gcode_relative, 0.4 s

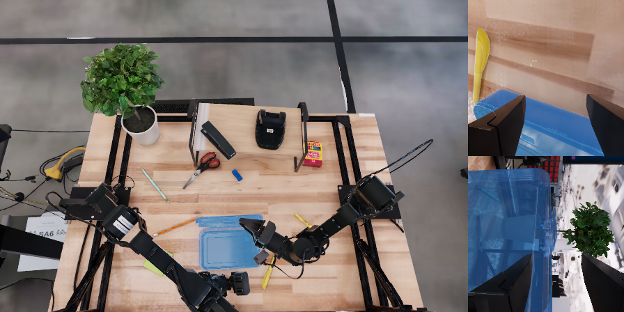R -108 -25 180, 52 86 2, -5 0 100, 36. L -259 13 45, 23 -45 -86, -2 89 -46, 45. Camera -291 14 1051, 42 -1 -91, -1 -100 1

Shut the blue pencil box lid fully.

T1 G91 G1 X-9.7 Y-0.2 Z-1.0 A0.1 B0.9 C0.0 S36.3
T2 G91 G1 X-0.4 Y0.0 Z0.1 A0.0 B0.0 C0.0 S45.0
